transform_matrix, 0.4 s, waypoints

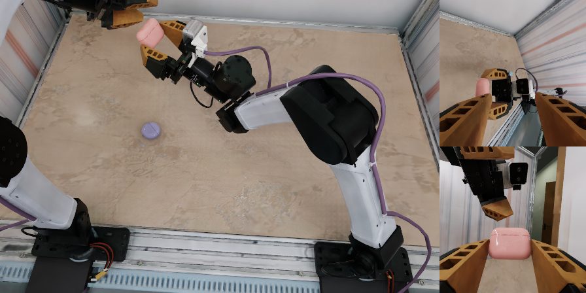R 366 165 268, 35 84 41, 92 -40 4, 60. L 354 169 345, 32 -81 -50, -32 -59 74, 60. Camera -125 8 716, 48 1 -87, 6 -100 2
right matrix: -0.201 0.916 0.347 0.366 -0.365 -0.399 0.841 0.165 0.909 0.043 0.415 0.268; gripper: 0.060
left matrix: 0.893 -0.320 0.318 0.354 0.078 -0.586 -0.807 0.169 0.444 0.745 -0.498 0.345; gripper: 0.060

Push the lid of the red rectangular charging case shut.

right matrix: -0.232 0.910 0.344 0.363 -0.384 -0.410 0.827 0.162 0.894 0.060 0.445 0.275; gripper: 0.056
left matrix: 0.898 -0.295 0.326 0.359 0.090 -0.603 -0.793 0.174 0.431 0.741 -0.515 0.336
